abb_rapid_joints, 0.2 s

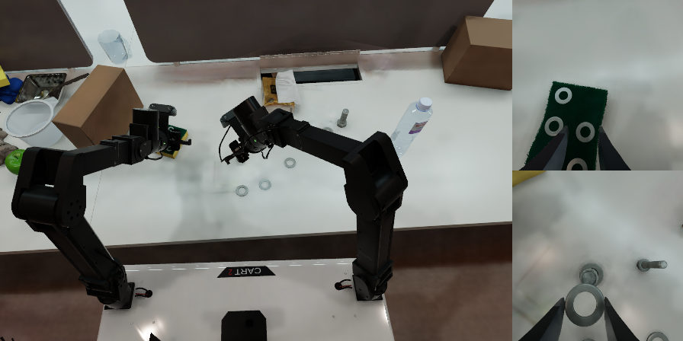R joints 39 108 83 -33 2 0, 371 -10 92, 39 30 -87, 62 -78 1, 36. L joints -11 100 56 2 0 1, 448 213 56, 67 -14 -73, -20 -98 0, 27. Camera -130 -44 832, 50 0 -87, -3 -100 -2
T_ROB_R: MoveAbsJ [38.9,108.2,83.0,-33.5,2.5,-0.2], vmax, fine, tool0;
T_ROB_R: g_MoveTo 36.1;
T_ROB_L: MoveAbsJ [-11.3,100.3,55.8,1.6,-0.2,1.0], vmax, fine, tool0;
T_ROB_L: g_MoveTo 27.2;

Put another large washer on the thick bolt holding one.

T_ROB_R: MoveAbsJ [38.6,109.5,85.2,-33.0,2.2,0.2], vmax, fine, tool0;
T_ROB_R: g_MoveTo 0.0;
T_ROB_L: g_MoveTo 27.3;
